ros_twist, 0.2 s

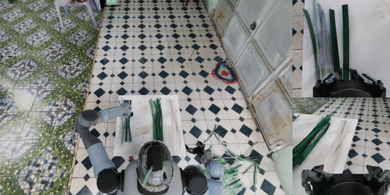R 293 -333 126, 77 21 -60, 25 -97 -2, 103. L 585 165 12, 26 -2 -97, -7 -100 0, 20. Camera -99 38 1385, 54 -2 -84, -3 -100 1

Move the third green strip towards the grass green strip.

right_twist: {linear: {x: 0.000, y: 0.000, z: 0.000}, angular: {x: 0.00, y: 0.00, z: 0.00}}
right_gripper: {position: 0.103}
left_twist: {linear: {x: 0.000, y: 0.000, z: 0.000}, angular: {x: 0.00, y: -0.01, z: 0.01}}
left_gripper: {position: 0.008}
